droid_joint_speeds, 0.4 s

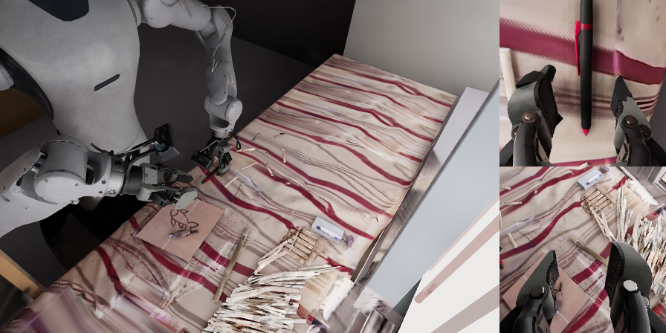R joints -65 -58 67 -128 -40 -7 66, 404 -37 315, 49 71 -51, 81 -59 -3, 45. L joints 87 -32 -51 -116 69 -40 -48, 207 225 13, 1 -27 -96, -100 -6 1, 49. Camera 773 -302 859, -42 53 -74, 78 62 0

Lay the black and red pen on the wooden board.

[0.00, 0.00, 0.00, 0.00, 0.00, 0.00, 0.00, 0.62, 0.02, 0.01, -0.01, -0.01, 0.03, 0.02, 0.03, 1.00]
